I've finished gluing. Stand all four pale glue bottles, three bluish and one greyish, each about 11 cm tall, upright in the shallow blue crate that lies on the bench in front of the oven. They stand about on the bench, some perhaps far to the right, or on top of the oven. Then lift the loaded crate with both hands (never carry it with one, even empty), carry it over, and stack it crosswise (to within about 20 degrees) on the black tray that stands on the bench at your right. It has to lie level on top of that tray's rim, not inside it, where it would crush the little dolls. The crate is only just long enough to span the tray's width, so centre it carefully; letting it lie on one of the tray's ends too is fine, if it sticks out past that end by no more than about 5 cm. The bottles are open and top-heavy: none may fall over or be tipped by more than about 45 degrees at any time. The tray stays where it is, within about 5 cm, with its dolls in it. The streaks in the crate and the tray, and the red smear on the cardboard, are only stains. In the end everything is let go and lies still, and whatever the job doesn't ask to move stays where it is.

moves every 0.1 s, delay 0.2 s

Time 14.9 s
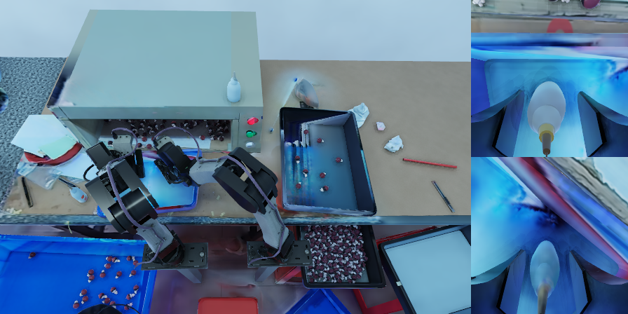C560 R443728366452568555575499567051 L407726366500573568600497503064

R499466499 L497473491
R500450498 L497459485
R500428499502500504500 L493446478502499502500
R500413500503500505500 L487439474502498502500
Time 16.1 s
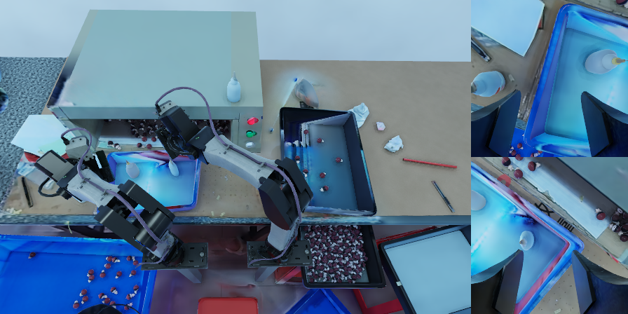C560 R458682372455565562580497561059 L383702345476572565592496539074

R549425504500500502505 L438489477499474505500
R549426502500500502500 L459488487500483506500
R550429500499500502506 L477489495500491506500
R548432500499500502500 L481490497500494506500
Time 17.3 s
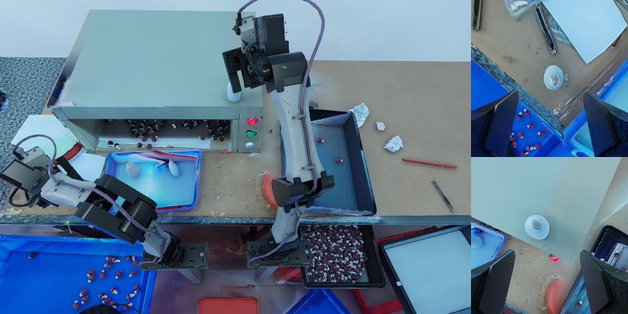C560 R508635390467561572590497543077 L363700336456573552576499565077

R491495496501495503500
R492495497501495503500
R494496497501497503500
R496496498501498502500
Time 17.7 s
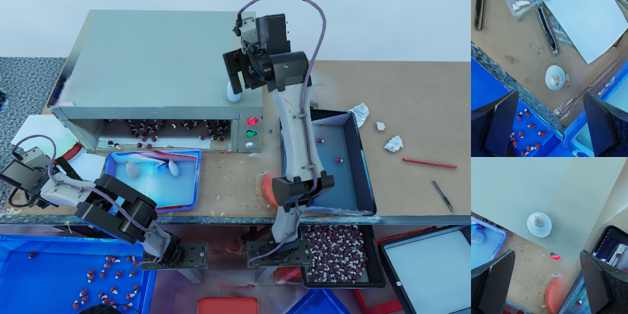C560 R507635389464561570588499547077 L363700336455573552575499566077

R498496499
R499496499
R500497499
R501496500
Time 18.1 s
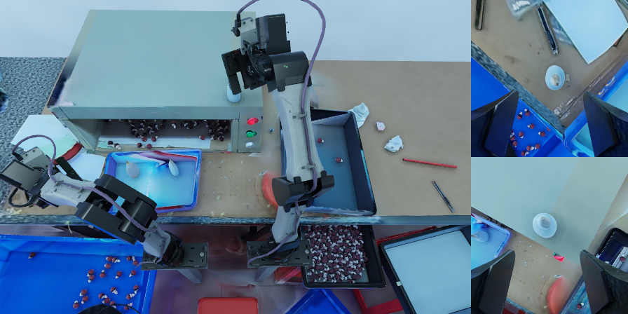C560 R506635389461561569587500549077 L363700336455573552575499566077

R501497500
R501497500
R501497500
R501497500
R501497500
R500497500
R501497500
R501497500
R500497500
R500497500
R500497500
R500497500
R500498500
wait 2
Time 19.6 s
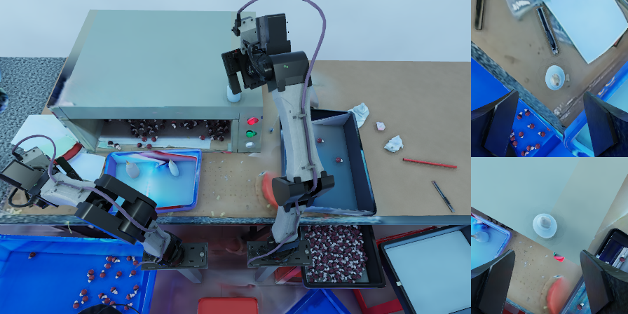C560 R506634389461560570587500549077 L363700336455573552575499566077

hold
R499506503499500499500 L500507502
R497512506497500499500 L499514503
R492529515494500497500 L497533507
R489546523491500495500 L497551511
R486559529488501494500 L497558514
R487565534486502493500 L494554515
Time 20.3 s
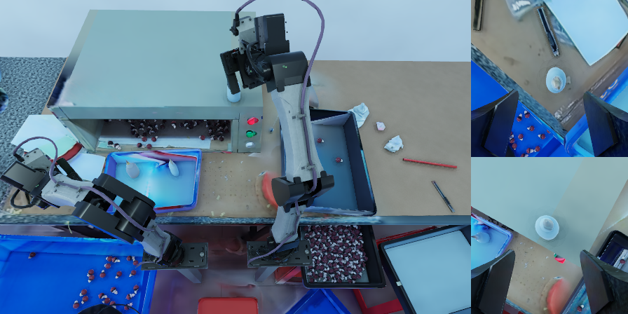C560 R503636389460560569586500551077 L362707336456573552575498566077

R491559532488502494500 L491536515501501504500
R495551526489503495500 L490524513501500506500
R498539517492503496500 L492513510501500506500
R499530513494502497500 L495509508500500505500
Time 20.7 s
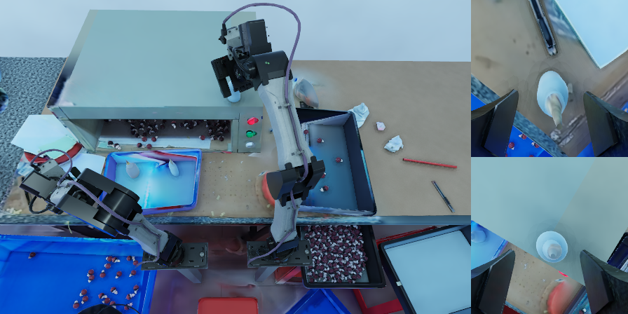C560 R499649396462568563586500551077 L362723339459575552575496566077

R499527510494502497500 L498507505500500503500
R500526509493502497500 L500507503
R501526508493502497500 L502507502
R501526508493502497500 L503508501
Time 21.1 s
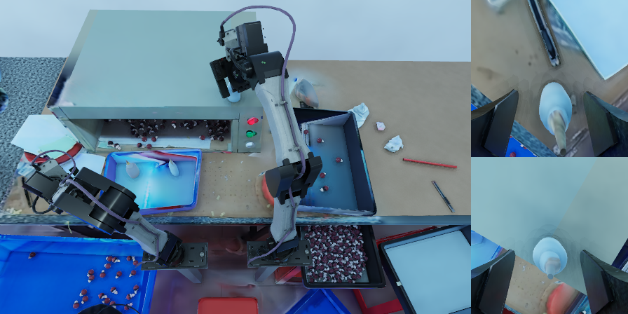C560 R498650397463568563586500551077 L360723340456572553575498566077

R501524507494502497500 L504508501
R501523507494502498500 L504507501
R501521506494502498500 L502504501
R501516503495501499500
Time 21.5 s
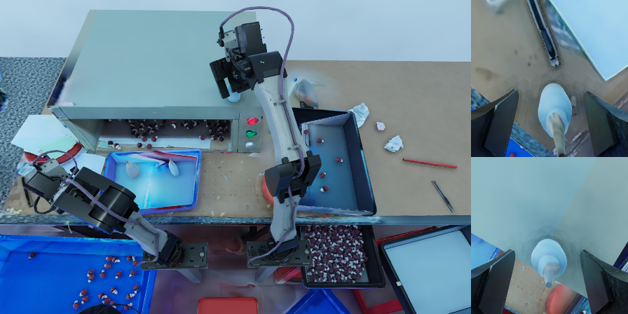C560 R498653398464570562586499551077 L361725340456573553576498566077

R501509500497501499500
R501503498
R501501497
R501500497
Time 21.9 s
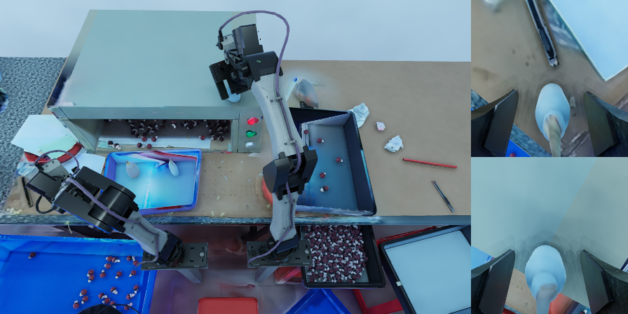C560 R498656400466572560587500550077 L360725341455572552575499566077

R500500497
R500499498
R500499498
R500499498
R500499498
R500499498
R500499498
R500499498
hold
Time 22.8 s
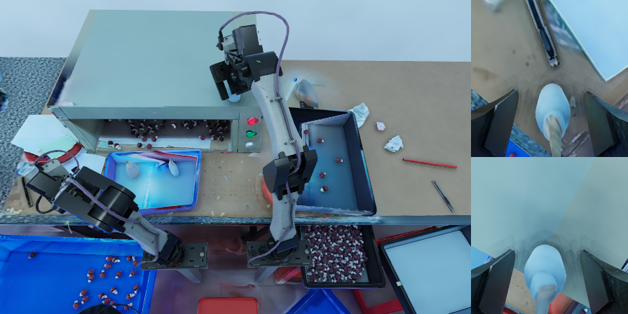C560 R498657400466573559587500549077 L360725341455572552575499566077

hold
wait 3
R500499499501500500460 L500500500500500500460
R501499499500500500460 L500500500500500500460
R501497500501500500460 L500500499500500500460
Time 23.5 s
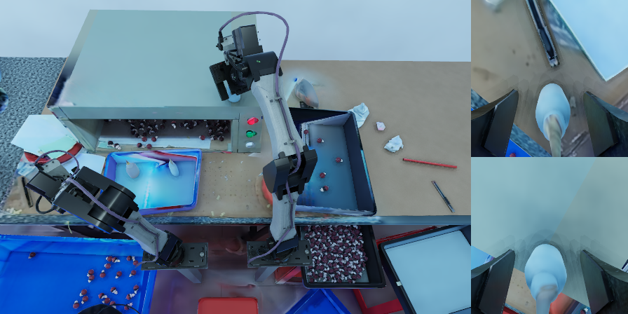C560 R498657399466573559587500549063 L360725341455572552575499566062

R501494500502500501461 L500501500500500500462
R501494500502500501463 L500500500500500500468
R501494500502500501463 L500500500500500500469
R500494500502500501463 L500500500500500500469
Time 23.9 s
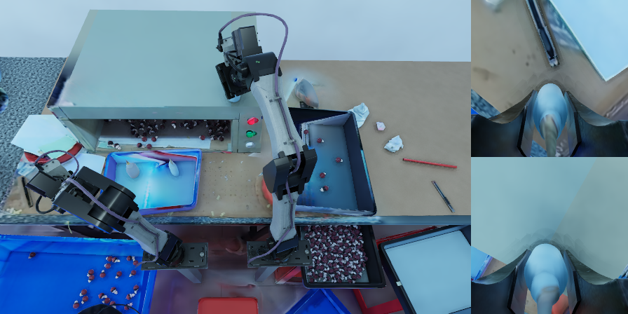C560 R498658399466574558587500549038 L360725341455573552575499566033

R501491498 L501491499
R502488496 L502482498
R503482492 L504464497
R505477488 L506446496
R506473485 L505428496
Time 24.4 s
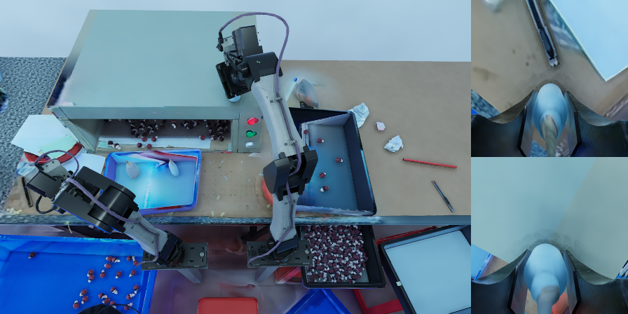C560 R499657398466574559587500549038 L361725340456574552575498566033

R506476483 L502418498501500504490
R505487487 L502438497
R503496492497500499490 L505464496
R502505496496500499490 L507484495
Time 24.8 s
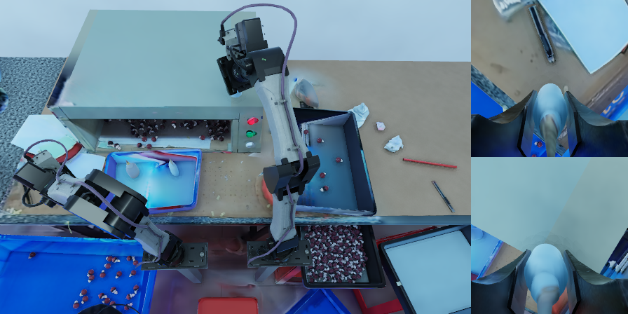C560 R500647394465570562587499549038 L361706340454571553575500566033

R501507499497500499490 L506488496
R500508502497500499490 L502485498
R500508503 L499484499
R500507503 L498483500501500503490
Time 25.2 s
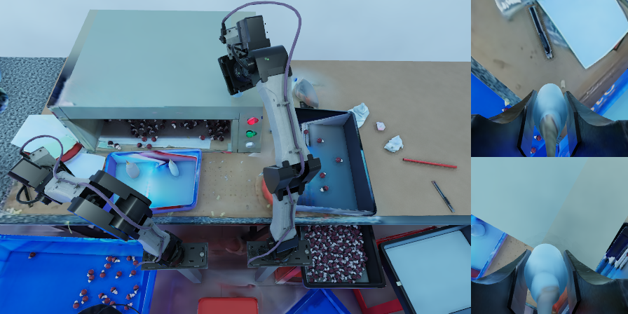C560 R500646393466571561587500549038 L364707339457574551575498566033

R500506504 L496483501502500504490
R499505505 L497486501502500503490
R499506504 L498493500
R499504503
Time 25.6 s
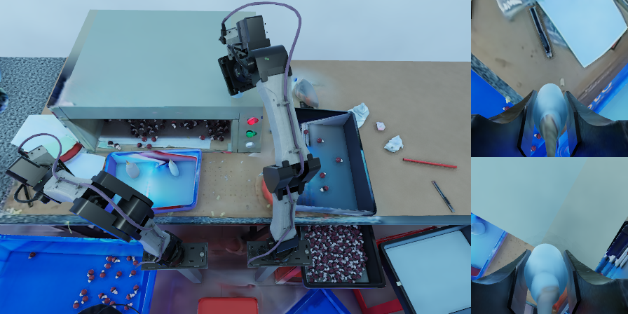C560 R500647393466572560587500549038 L363703339456573552575499566033

L500503500
L500502500
L500502500
L500502500
L500502501
L501502501
L500502501
L500502501
L500502501
L500502501
L500502501
L500502501
L500502501
L500502501
R495500497
R490500493
R477502483
R464499474
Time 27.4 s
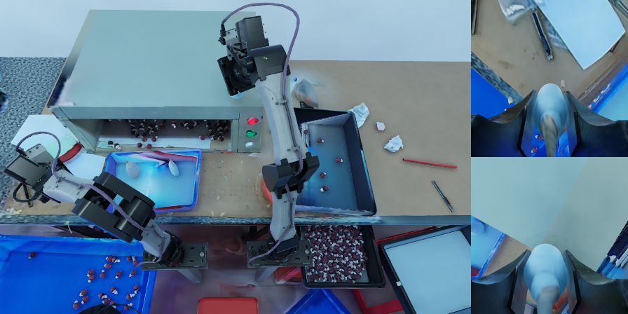C560 R500649393466574558587500550038 L363702339455573552575499566033

R454499464504501502490
R453495460508503504490
R457504462510505505490
R459514469510506506490
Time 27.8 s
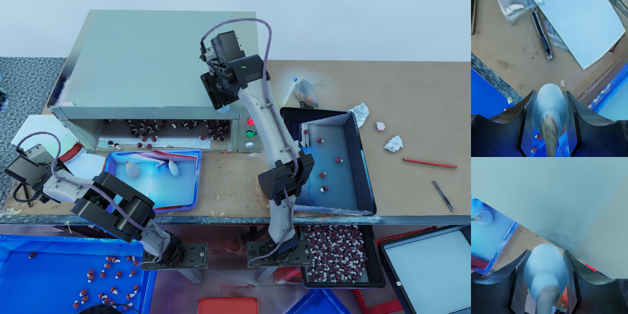C560 R485659382467580551584500555038 L363702339456573552575499566033

R461525476510507506490 L506500501500503500490
R460530480509508507490 L513500502500505500490
R458531481510508508490 L530500504500511500490
R457528481510507509490 L547501505499516500490
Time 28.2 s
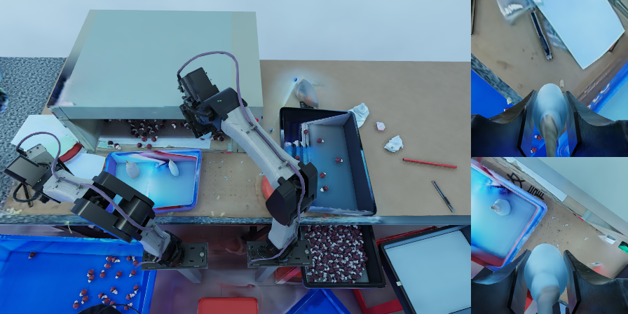C560 R473674368469580551583497556038 L363702340456573553576498565033

R456525481511507510490 L568499507499524501490
R456525482510507510490 L579495509500528502490
R455527482509508510490 L583497508500530501490
R455533482508508509490 L583503507500530500490
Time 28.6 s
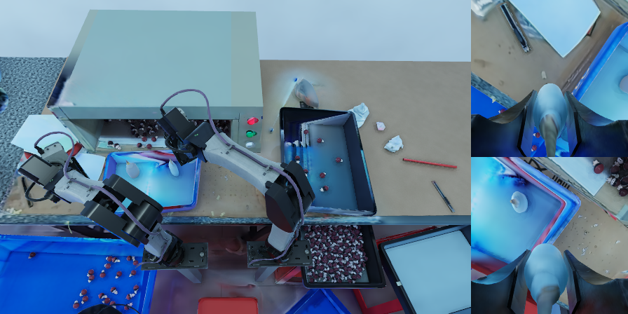C560 R460691357469579553583495556038 L379703343467572560587499550033

R459544485506507507490 L571517503499525499490
R465551487504507505490 L560529500498521498490
R475550494504507505490 L540541497498514498490
R481545500505507507490 L523545498499509500490
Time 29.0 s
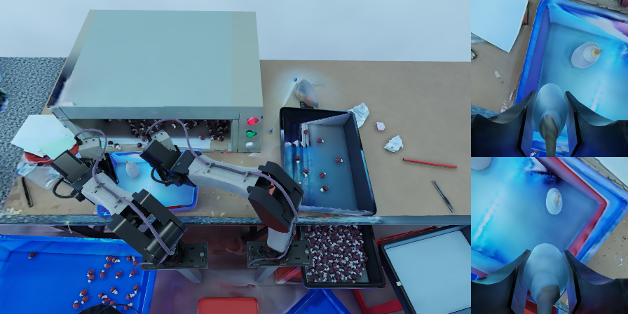C560 R448707347467577555583496555038 L401706347484572567597498524033

R488535505505506507490 L508540501502505503490
R490528507505505507490 L501536504503503504490
R491516507505504506490 L498524505503502504490
R492509506504504506490 L497515505504502504490
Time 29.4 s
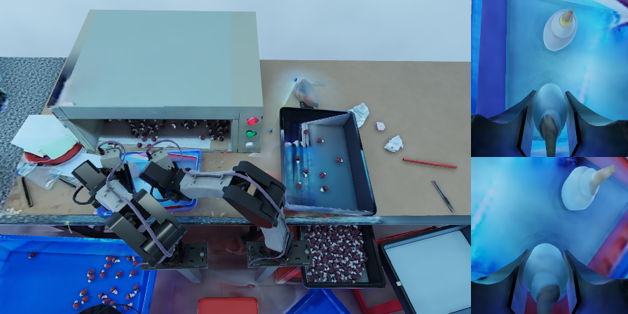C560 R446724346469576556585496553038 L407720345491575566598495519033

R494503505504503505490 L498507505504502504490
R496501503503503504490 L500506503503502503490
R498500502502503502490 L503505500
R499500502502503501490 L504505499
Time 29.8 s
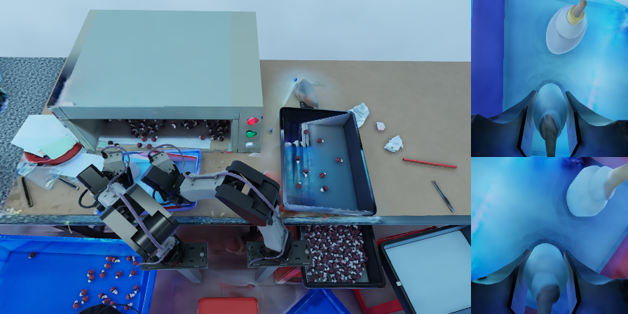C560 R444726347466574558585498553038 L406723347489573568598497518033

R500500501502503501490 L505505498
R500500501502503501490 L505505498
R500499501502503501490 L505505498
L505504498
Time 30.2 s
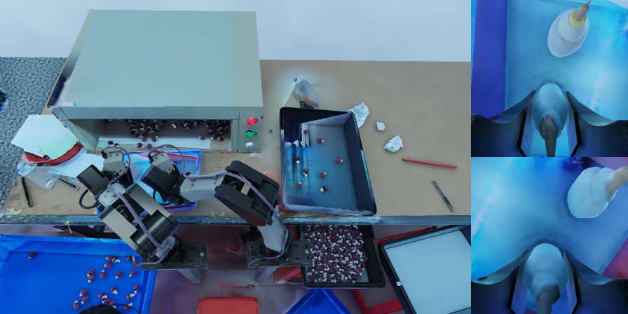C560 R444726347466573559585498552038 L405724347489572568598498518033

L503502499
R502501501
R501501500
hold
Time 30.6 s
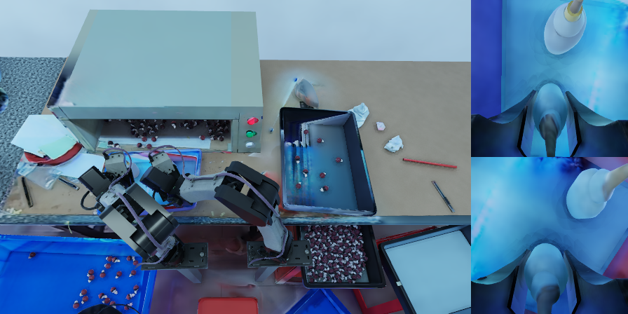C560 R444726347467572561587498550038 L406725347489572568598498517033

hold
R500500500499500500528 L501500499499500500528
R500501500499499500528 L501500499499500500528
R500501500499499500525 L501500499499500500525
hold
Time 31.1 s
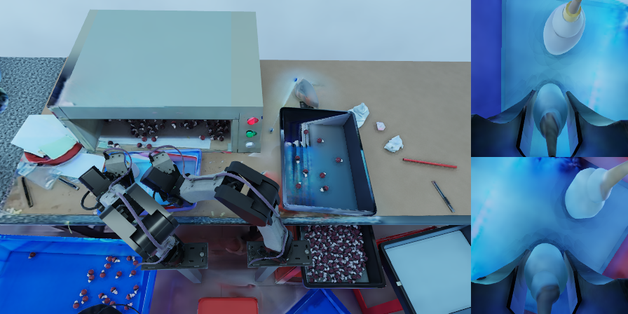C560 R444726347467572561587498550063 L407725347490572568599498516058

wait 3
L499494498
L499489497
R499501498 L499474495
R499501498 L498461494
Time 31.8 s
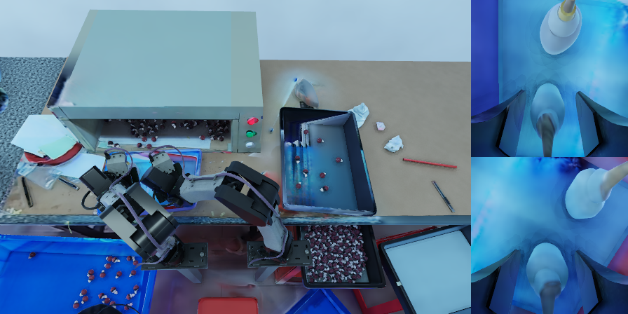C560 R444726347467572561587498550064 L407724347490572568599498516059

R500495498 L498445494
R501490498 L499438490
R502475496 L499438488497501496500
R503461494 L499440488495502494500
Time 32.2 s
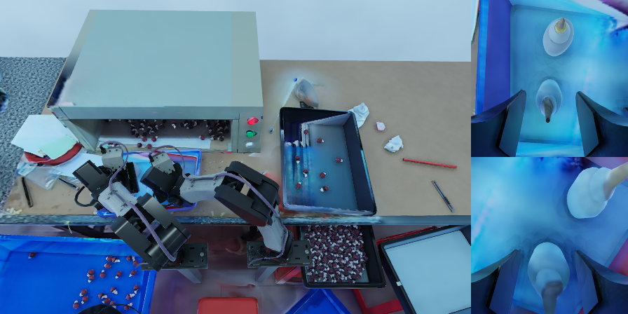C560 R443726347466572560586499550064 L406709347487570570599502516059

R504439493 L492455494491506490500
R501419493502500503500 L487471500487509488500
R505415493501502504500 L477503506482513484494
R513423493499505502500 L472524509480516482494
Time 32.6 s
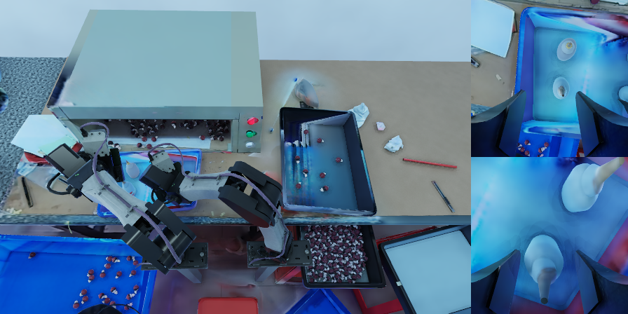C560 R445718346468574559586497551064 L400689347490572568599502512059

R528445497494511500500 L468540511480517483493
R539461501489516499500 L468547511481517484500
R549475506485522501491 L483533503487512488500
R556480513483527503491 L496517495492507492500
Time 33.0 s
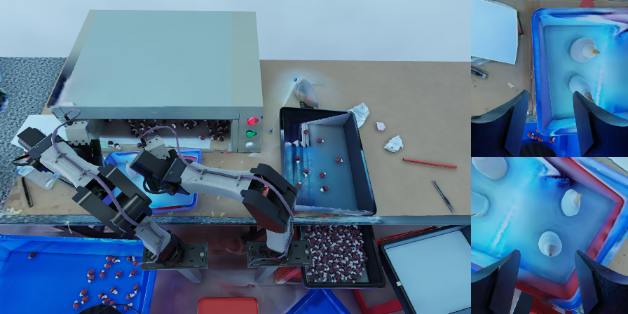C560 R446701345468575559588501547064 L386699354511584554599489498051

R554487513483528507490 L506503489495503495500
R548490510484527509500 L504498491497501496500
R537501504488522510500 L501497493497500497500
R529514500490518509500 L501497494498500497500
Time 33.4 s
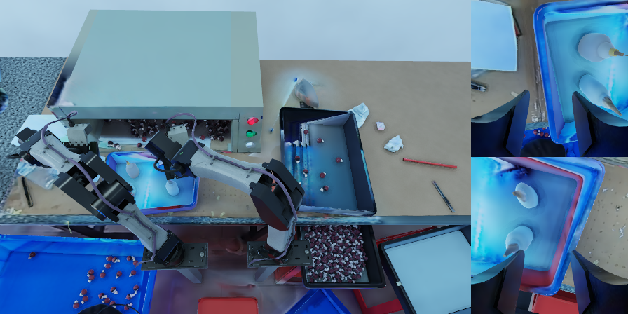C560 R461701353483583552598507520052 L385704354519585549598484491051

R519512495493511506500 L501499495498499497500
R506500497498507506500 L502504495498499497500
R498488501502504507500 L502504497498500497500
R498487501502503506500 L501504499
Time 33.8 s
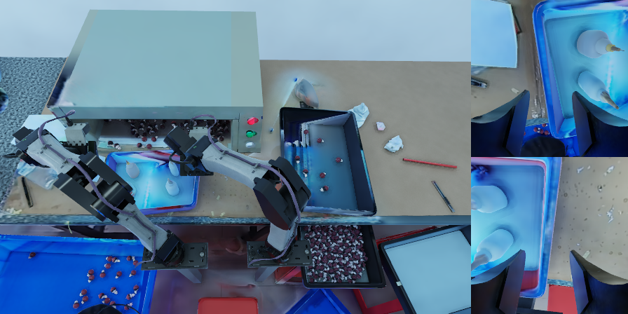C560 R469707352488588546599510506052 L385702353519586548598483492051

R500488500502502505500 L500503500
R501487500502502504500 L500502501
R501488500502502504500
R501491500501502502500
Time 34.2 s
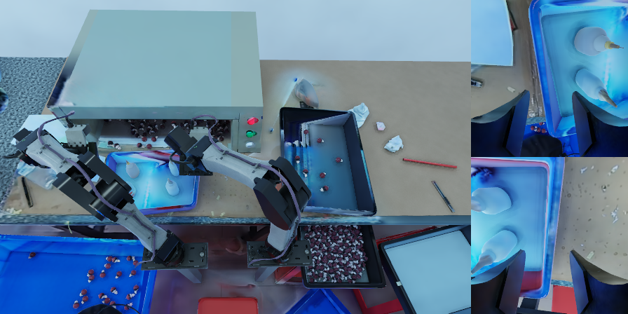C560 R468707353486587546599513505052 L385703353521586547598480492051

R501496500
hold
hold
R502501500
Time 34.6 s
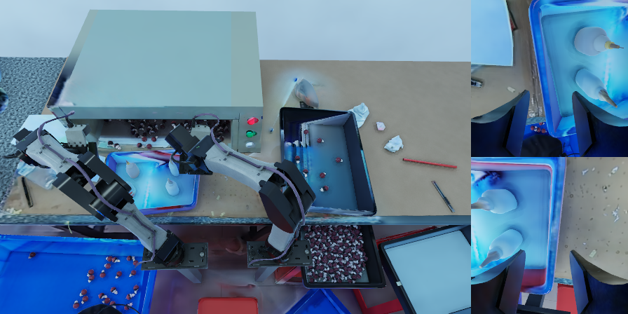C560 R467704353484586548599516504052 L385703353521586547598480492051

R502501500
hold
hold
hold
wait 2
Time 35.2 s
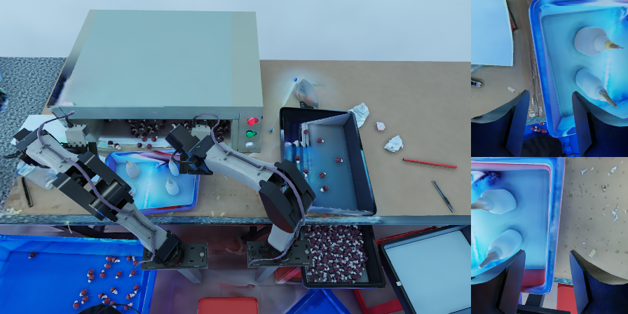C560 R468704352485587548599515504052 L385703353521586547598480492051

hold
hold
R499499502
hold
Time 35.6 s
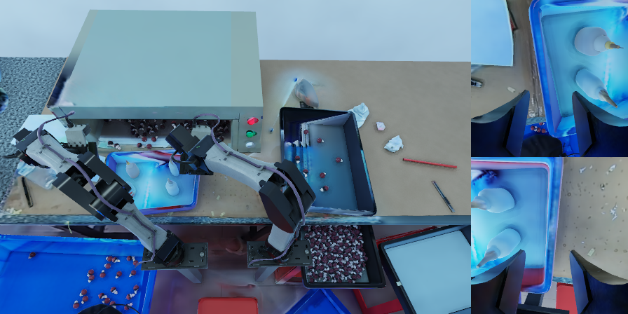C560 R468704352485587547599515504052 L385703353521586547598480492051

hold
R500502500
R500502500
R499509501 L500507501
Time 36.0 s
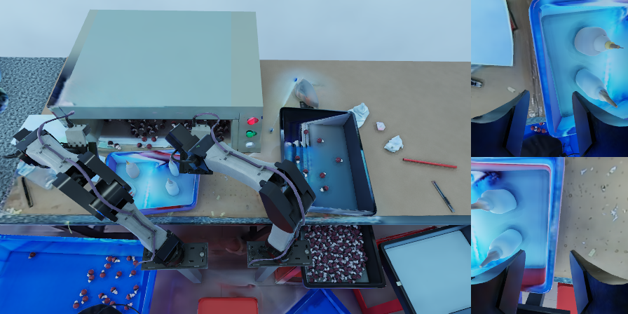C560 R468704353485587548599515504052 L385703353521586547598480492051

R498515502 L501513502
R496532506500499500500 L503531503500499500500
R493546509501498501500 L506548504500498500500
R493556510 L507556505
R490555511501497501500 L503554509501497501500
R488541511503497503500 L500542511502497503500
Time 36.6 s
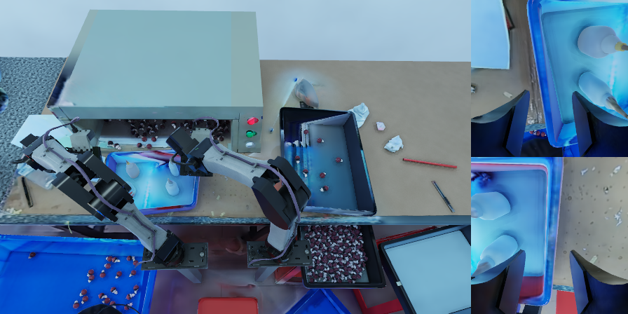C560 R468715354487588546599513503052 L387714352522586546597478493051

R487529510503497504500 L498532510502498503500
R490518506503497504500 L498520507502498503500
R492513504502498504500 L499515505
R496511501501498503500 L502511502
